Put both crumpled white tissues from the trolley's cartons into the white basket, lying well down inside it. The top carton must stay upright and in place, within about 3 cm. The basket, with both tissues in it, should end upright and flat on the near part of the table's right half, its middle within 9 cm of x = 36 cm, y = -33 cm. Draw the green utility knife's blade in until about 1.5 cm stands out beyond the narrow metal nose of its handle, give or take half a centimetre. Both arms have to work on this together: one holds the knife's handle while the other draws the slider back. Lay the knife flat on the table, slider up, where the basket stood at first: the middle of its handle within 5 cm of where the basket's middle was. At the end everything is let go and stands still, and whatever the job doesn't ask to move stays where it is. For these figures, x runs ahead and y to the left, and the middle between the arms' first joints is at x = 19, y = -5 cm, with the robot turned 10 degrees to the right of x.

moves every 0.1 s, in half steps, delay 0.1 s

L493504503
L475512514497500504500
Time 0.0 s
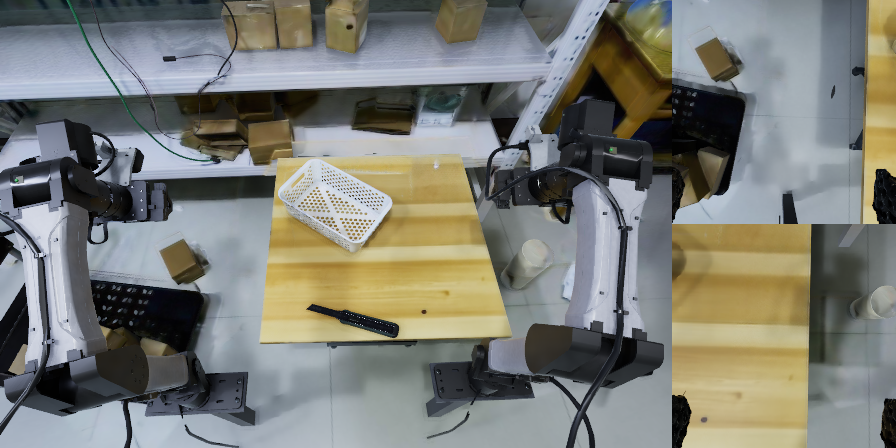C556 R589643363501588547600498501094 L410641357499587549600498505094

L447528527493500505500
L410546541488500508500
L374564548488502510500
L346578545488506510500
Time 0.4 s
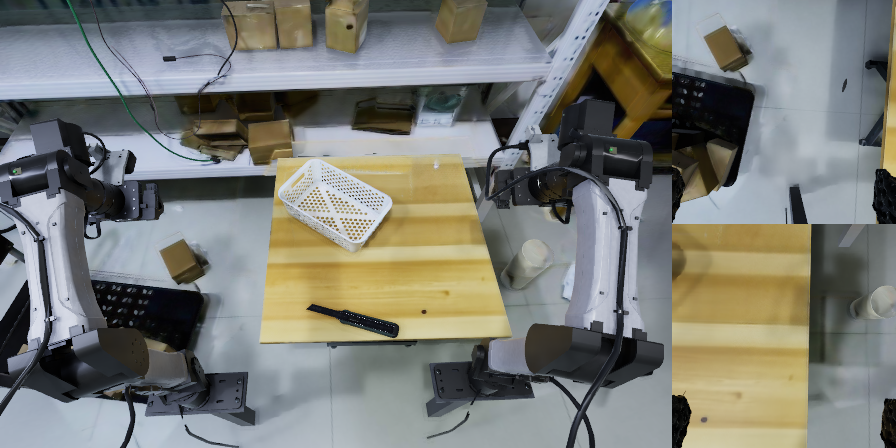C556 R589643363501588547600498501094 L400647360496590543600500509094

L322592531488510508500
L308610510489514506500
L298624484489518504500
L297634455492520501500
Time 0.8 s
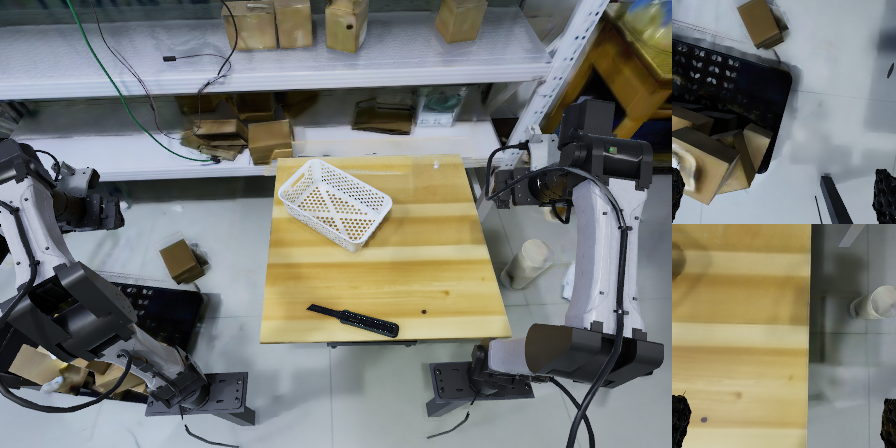C556 R589643363501588547600498501094 L370664361492594532599504513094

L306644426494520499500
L322648403498522498500
L345642388502522498500
L374636381507522497500
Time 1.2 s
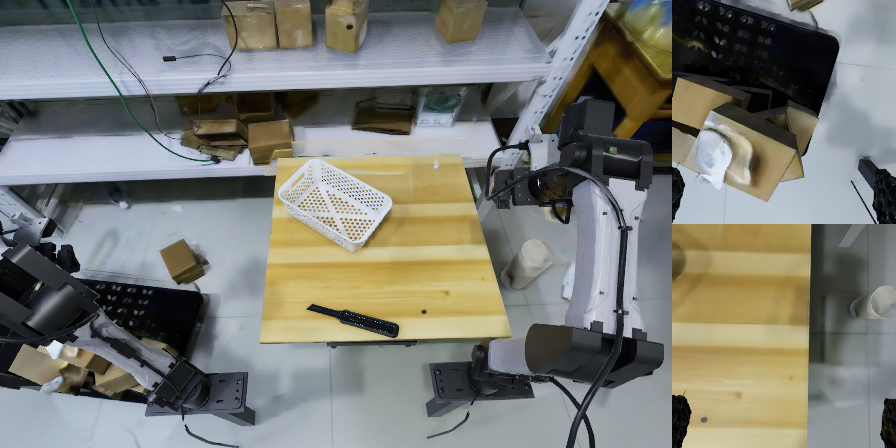C556 R589643363501588547600498501094 L337689345495597524599502513094

L404626384509520495500
L432610399511520496500
L458586424511518496500
L478556460511518498500
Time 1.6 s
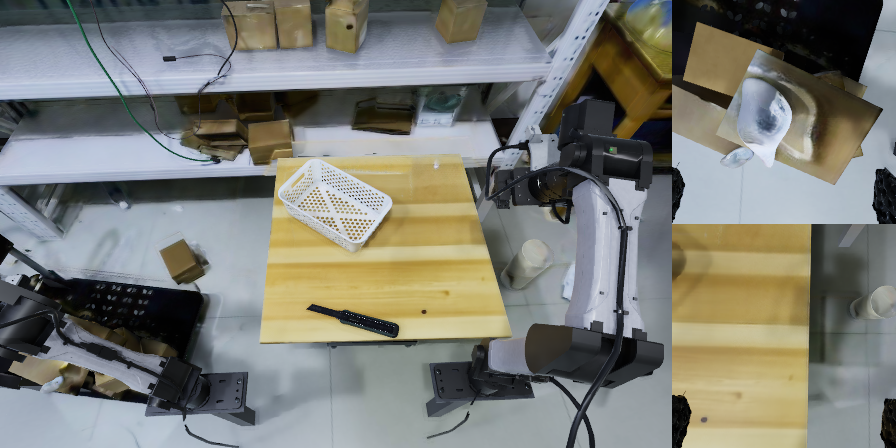C556 R589643363501588547600498501094 L321708325497597523599500511094

L495528491511514498500
L506512511511512496500
L511508516511510494500
L514508515510506491500
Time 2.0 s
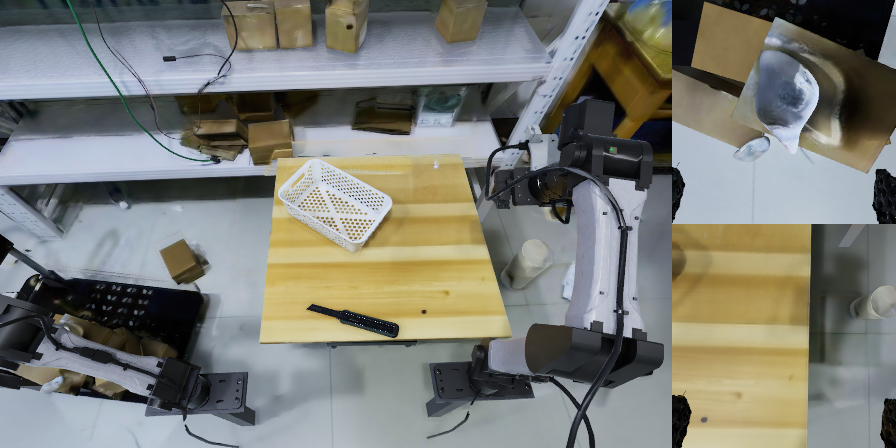C556 R589643363501588547600498501094 L316714317496597524600502507094

L514508515510504491500
L514510513508504491500
L512508510505504493500
L511506506503502494500
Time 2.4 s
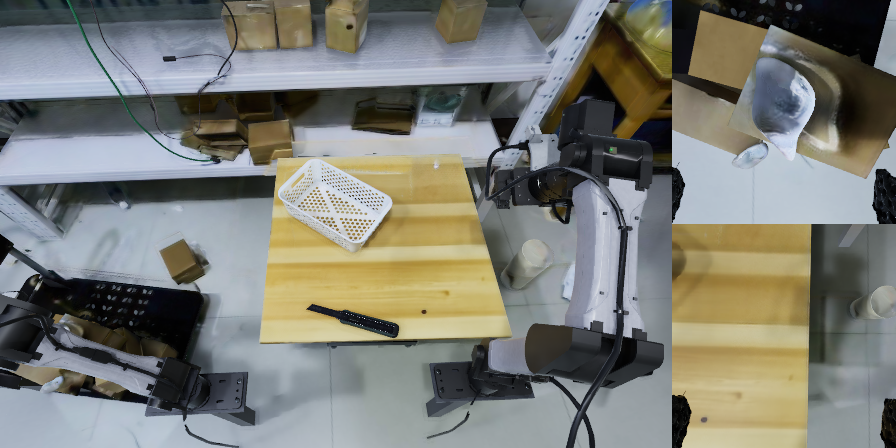C556 R589643363501588547600498501094 L317715318498596527600501505094

L510500504
L508498501
L506498499
L506498499
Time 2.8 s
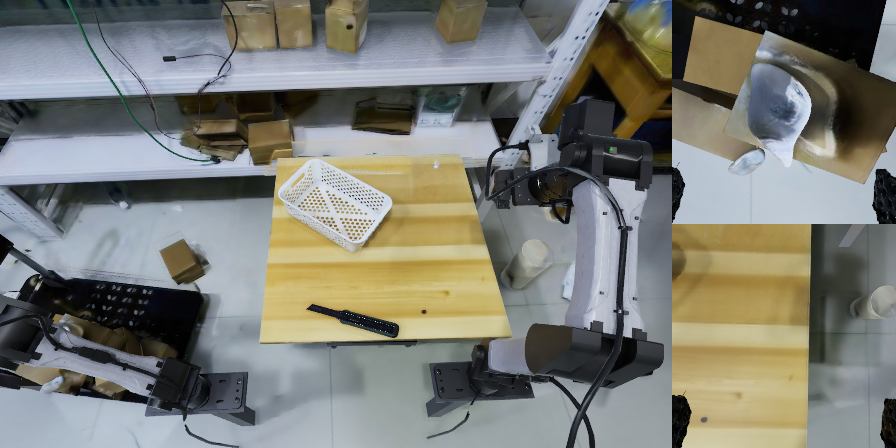C556 R589643363501588547600498501094 L317715319499596528600500504094

L506498499
L504498499
hold
hold
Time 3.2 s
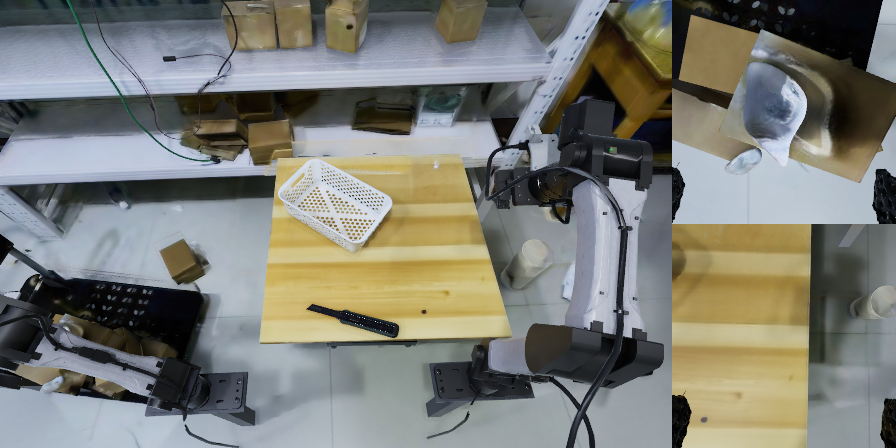C556 R589643363501588547600498501094 L318715319500596528600499504094

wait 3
L496518510500504500500
L495538519500510500500
L491564531500516500500
L486584536502520502500
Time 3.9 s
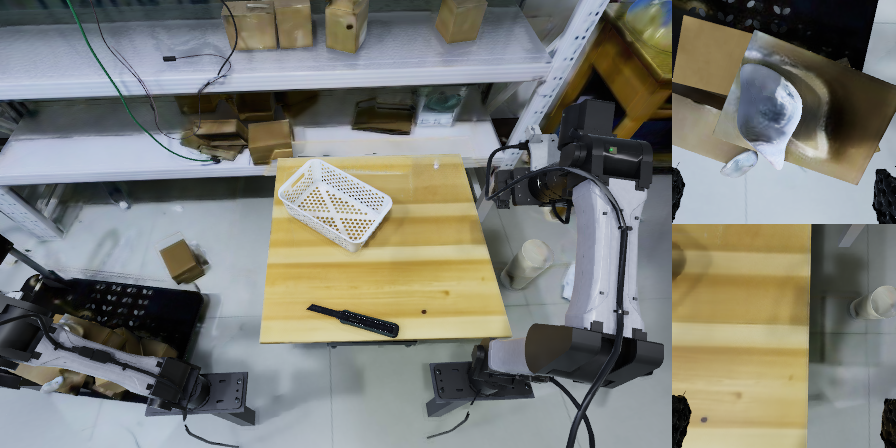C556 R589643363501588547600498501094 L319718320503596528600496503094

L477564530503516509500
L470554521504510513500
L467552515504504515500
L470556511504502513500
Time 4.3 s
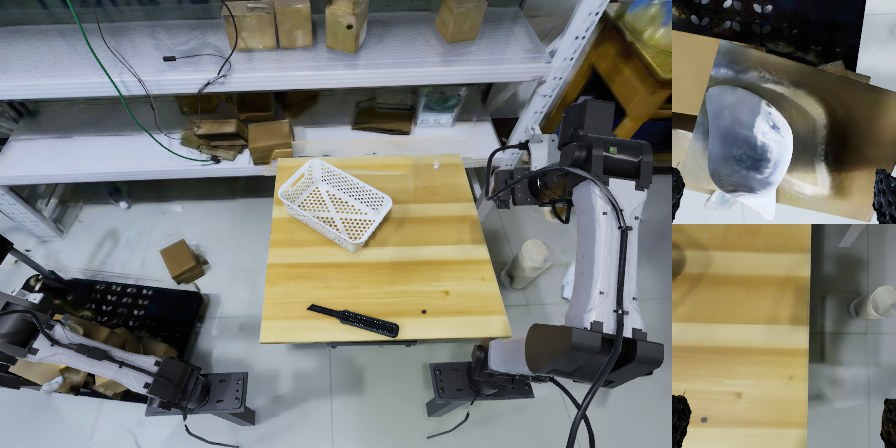C556 R589643363501588547600498501094 L320728324507596527600494496094

L481560507503502509500
L489554506501502506500
L491546505501502506500
L491534505501502506500
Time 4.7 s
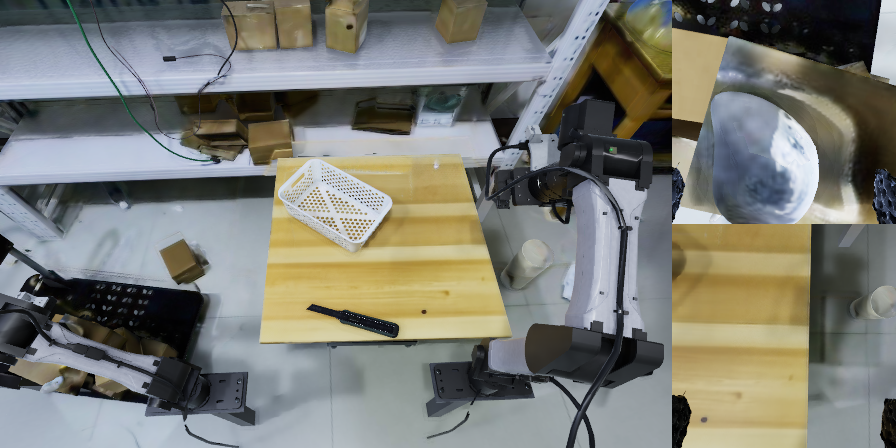C556 R589643363501588547600498501094 L318735324505596527600496495094

L491526505501502506500
L493520503
L495518503
L496518501502502502492
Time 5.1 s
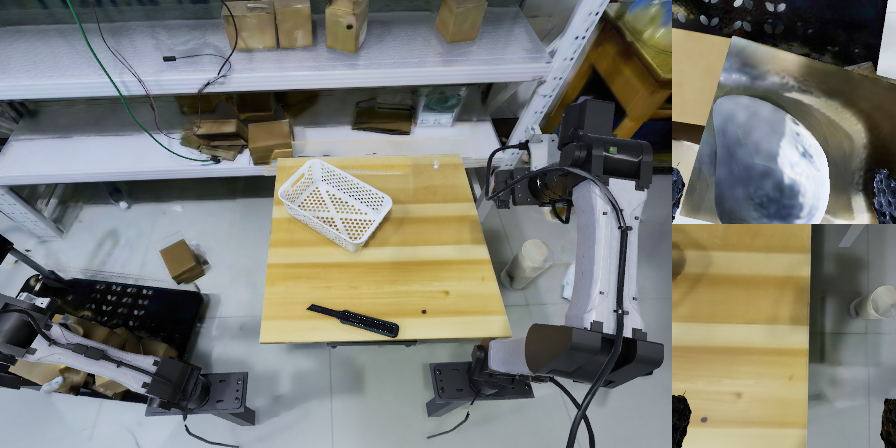C556 R589643363501588547600498501094 L317736324504596528600497495094

L498518502502502502492
L498516502502502502484
L498510502502500502484
L498504502502500502484
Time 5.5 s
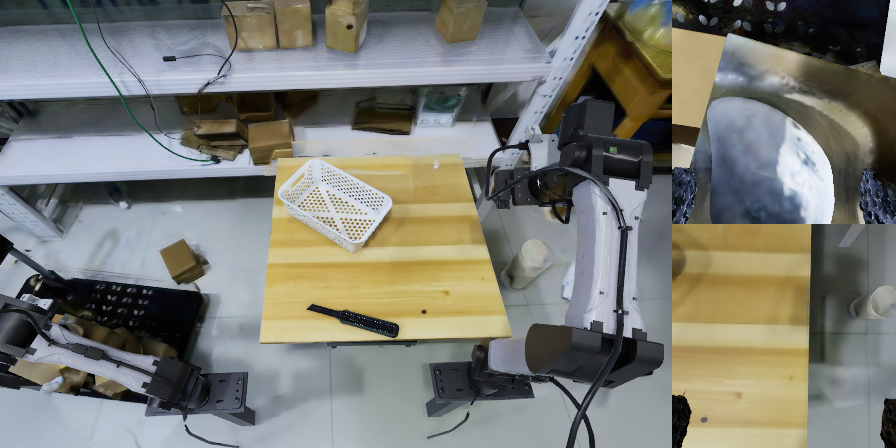C556 R589643363501588547600498501094 L317738324504596528600498495078

L498500502500500502484
L500500502500500500484
L500498500500500500484
L500498500500500500484
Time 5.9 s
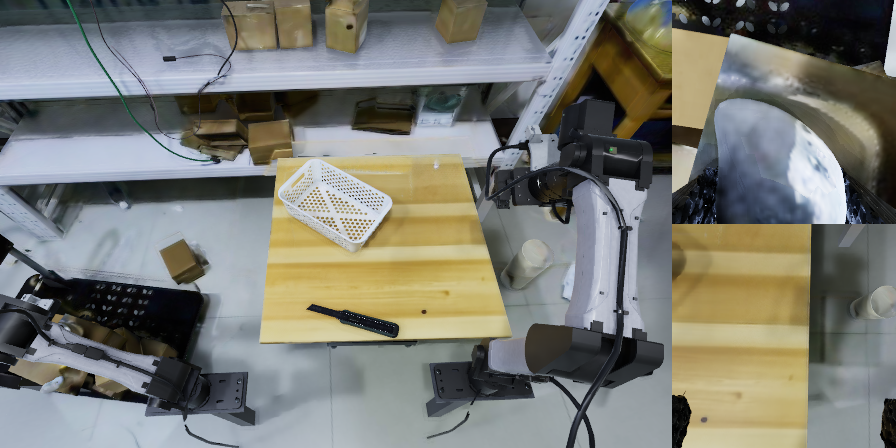C556 R589643363501588547600498501094 L317739325503596528600499495055

L500498500500500500484
L500498500500500500484
L500498500500500500492
L500498500500500500492
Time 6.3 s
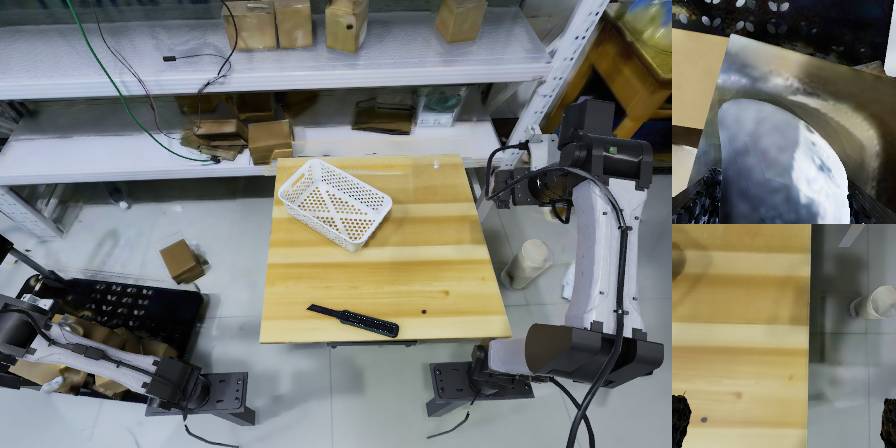C556 R589643363501588547600498501094 L317739325503596528600499495052

L500476500500500500492
L500454500
L500416500
L500380500
L491360503
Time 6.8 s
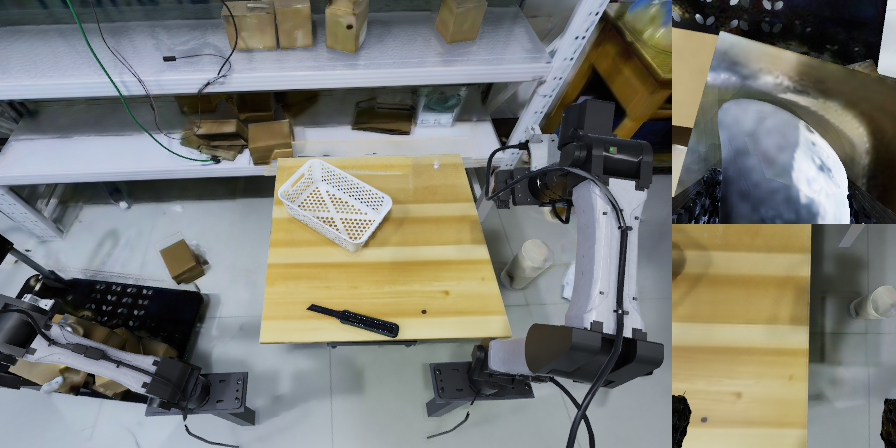C556 R589643363501588547600498501094 L318738324506596527600496495052

L487352504503500507490
L491384503501500506490
L502420500
L506446499
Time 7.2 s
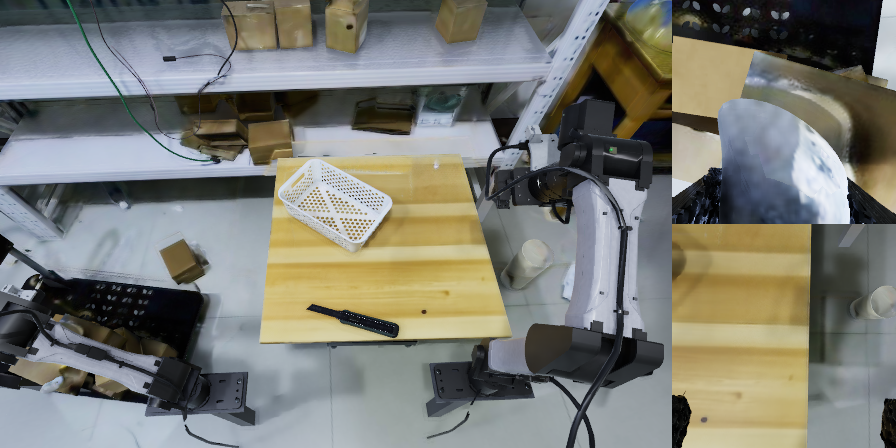C556 R589643363501588547600498501094 L316725325503596528600498494052

L502452500
L498452502
L494450501
L492454501503498507490
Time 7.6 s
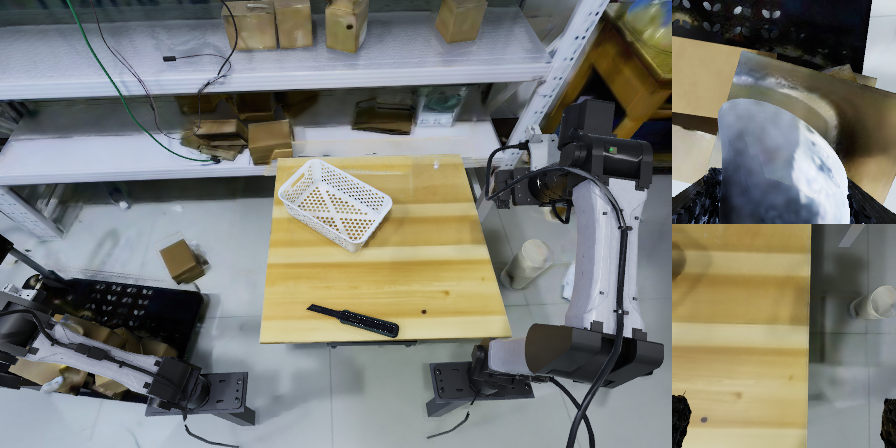C556 R589643363501588547600498501094 L318724325506596527600495494052

L492460501503498507490
L494476501
L498494500
L502506498
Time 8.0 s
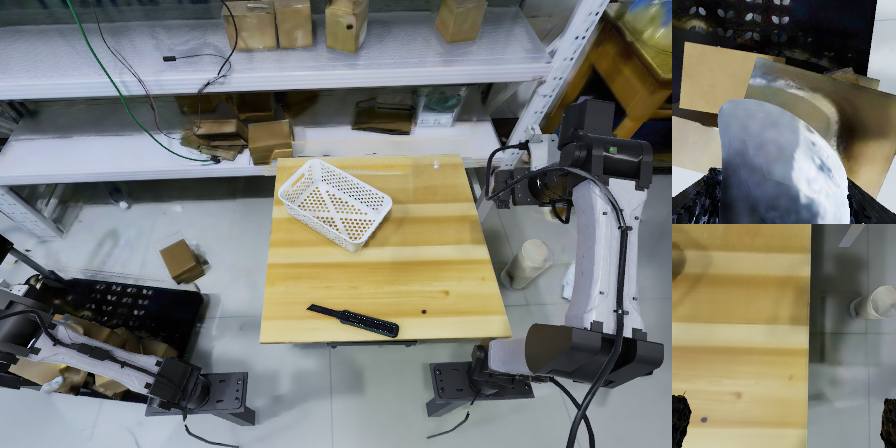C556 R589643363501588547600498501094 L316718325502596528600499494052

L502508498
L502508498
L502508498
L500508498
L502508498
L502508498
L502508498
L502508498
L503508505
L506504521498502500490
L513500545498504500490
L519496576496506499490
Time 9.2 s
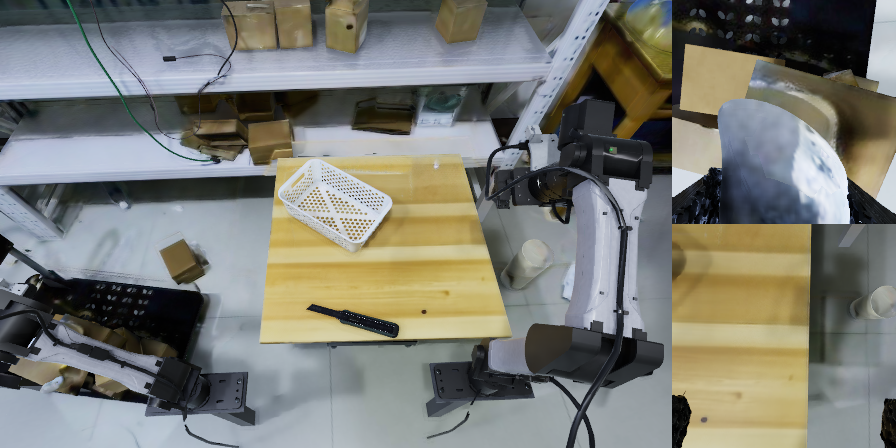C556 R589643363501588547600498501094 L317717326503596529600499494052

L530488607496508501490
L539480628495508503490
L546472644495508507490
L557462656494508509490
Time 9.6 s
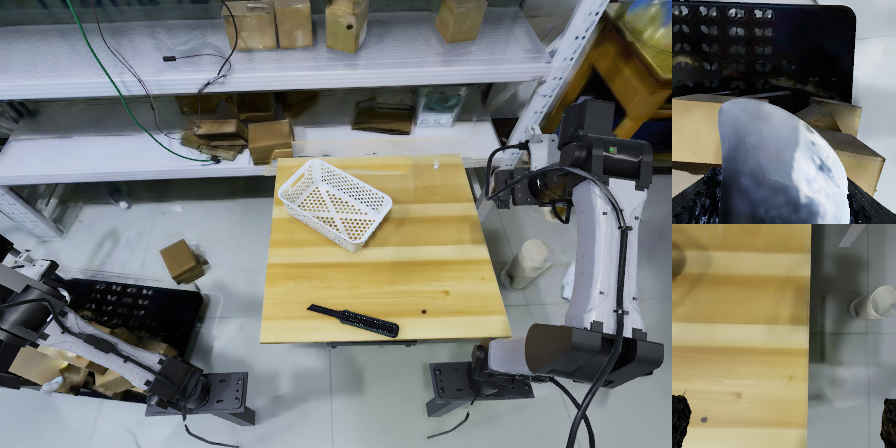C556 R589643363501588547600498501094 L324717344507596528599497486052

L573456667494506511490
L594450674494506513490
L622448675496504511490
L647444671496504511490
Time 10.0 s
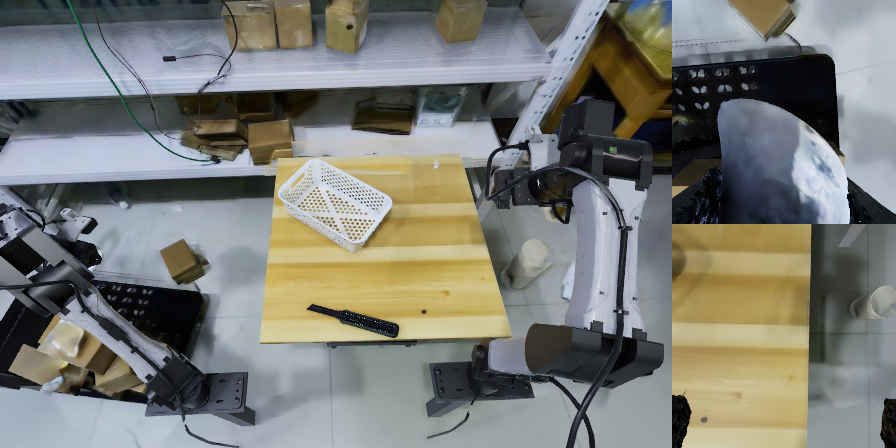C556 R589643363501588547600498501094 L337713369507596527597499477052

L669438663500504512490
L687430654504502513490
L706428637506502513490
L721420619510500512490
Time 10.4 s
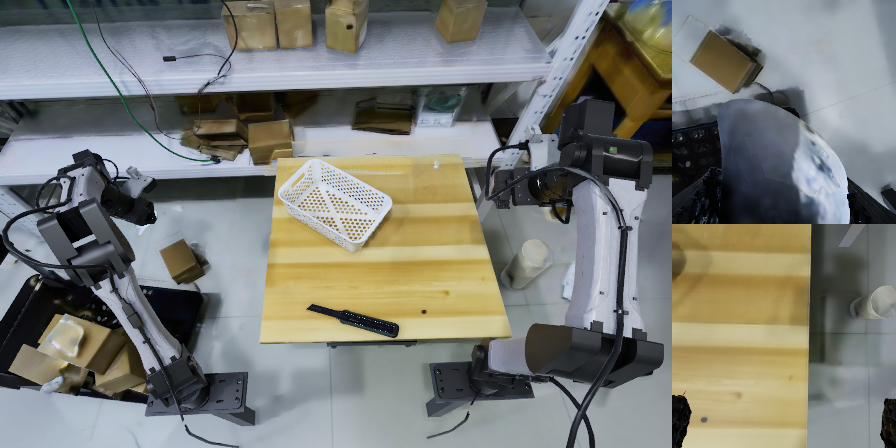C556 R589643363501588547600498501094 L373707401509596525593501464052

L735414599514500511490
L742410578517500507490
L744406554519498505490
L740406533520498503490
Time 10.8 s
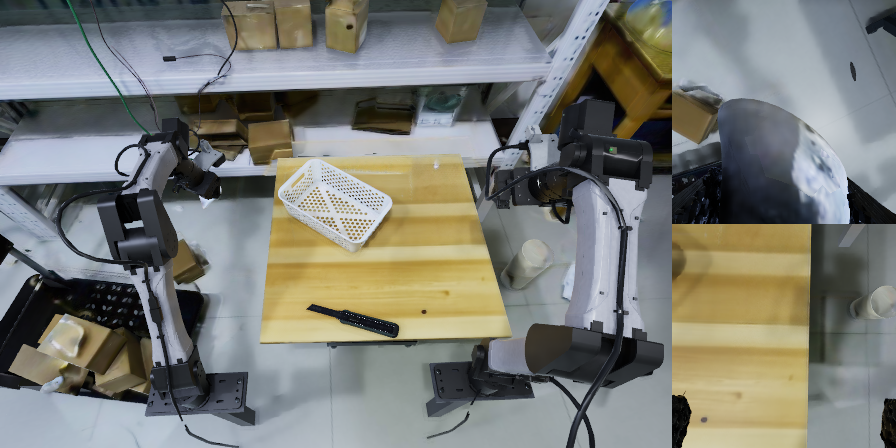C556 R589643363501588547600498501094 L418700416511596527589502454052

L734408509520496499490
L723408489523496498490
L708412473521496495490
L689412461521494494490
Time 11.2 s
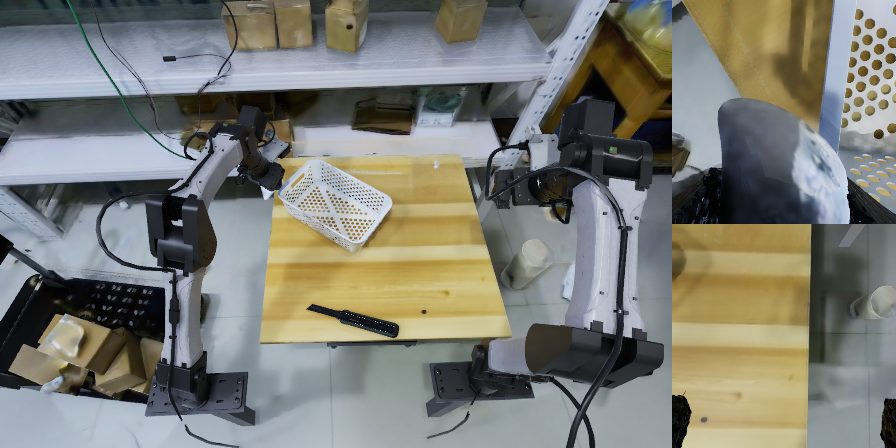C556 R589643363501588547600498501094 L462692414517594529585502447052

L668412458522494492490
L643418457522492492490
L617422459520492491490
L591426469520492491490
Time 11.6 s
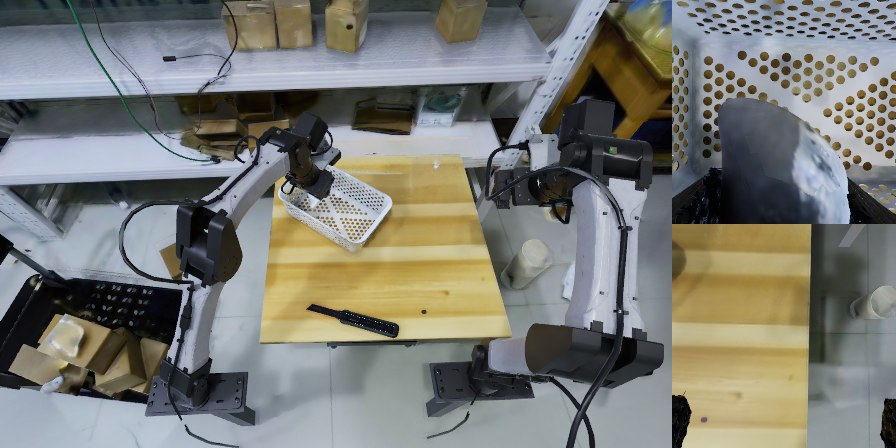C556 R589643363501588547600498501094 L493686402522593530581499442052

L564430481519490493490
L537434496519490493490
L512440512519488495490
L499446520519488497490
